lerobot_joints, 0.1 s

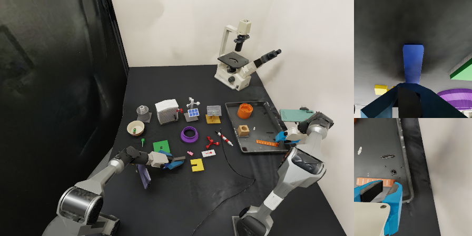R joints -41 115 -101 14 59 101, 407 -583 62, 36 -7 -93, -21 -98 -1, 27. L joints -16 88 -45 -56 41 45, 296 35 19, 26 -58 -78, 92 40 0, 24. Camera -112 -6 858, 66 1 -75, 1 -100 -1
{"right_j1.pos": -41.3, "right_j2.pos": 115.2, "right_j3.pos": -101.2, "right_j4.pos": 14.3, "right_j5.pos": 58.7, "right_j6.pos": 101.1, "right_grip.pos": 18, "left_j1.pos": -15.7, "left_j2.pos": 88.3, "left_j3.pos": -45.0, "left_j4.pos": -56.0, "left_j5.pos": 41.1, "left_j6.pos": 45.4, "left_grip.pos": 16}

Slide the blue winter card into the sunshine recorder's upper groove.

{"right_j1.pos": -41.3, "right_j2.pos": 115.2, "right_j3.pos": -101.2, "right_j4.pos": 14.3, "right_j5.pos": 58.7, "right_j6.pos": 101.1, "right_grip.pos": 18, "left_j1.pos": -15.1, "left_j2.pos": 85.7, "left_j3.pos": -47.8, "left_j4.pos": -51.7, "left_j5.pos": 44.3, "left_j6.pos": 40.0, "left_grip.pos": 6}
